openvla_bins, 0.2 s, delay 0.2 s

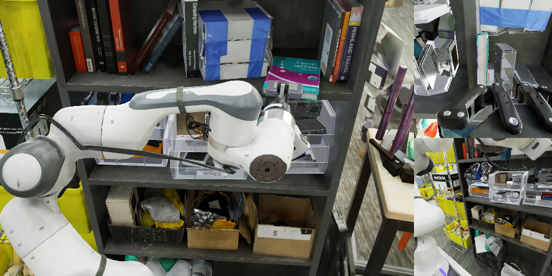R 204 -117 1008, 27 -52 81, 1 -84 -54, 19. Camera 1285, 0 -83 -56

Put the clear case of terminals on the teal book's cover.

130 126 132 129 128 128 1
